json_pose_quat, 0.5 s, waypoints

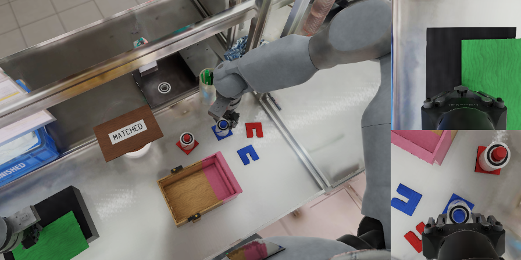R 477 -189 56, 0 -1 -100, 86 51 0, 52. L 386 479 100, 17 3 -99, -97 -15 -17, 0. Camera 129 85 988, 37 -17 -91, -42 -91 0
{"right": {"position": [0.477, -0.189, 0.056], "rotation": [0.001, 0.494, 0.870, -0.003], "gripper": 0.052}, "left": {"position": [0.386, 0.479, 0.100], "rotation": [0.065, -0.758, 0.647, -0.055], "gripper": 0.000}}

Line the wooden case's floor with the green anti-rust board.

{"right": {"position": [0.477, -0.189, 0.057], "rotation": [0.002, 0.494, 0.870, -0.002], "gripper": 0.064}, "left": {"position": [0.347, 0.480, 0.134], "rotation": [0.206, -0.747, 0.616, -0.141], "gripper": 0.015}}
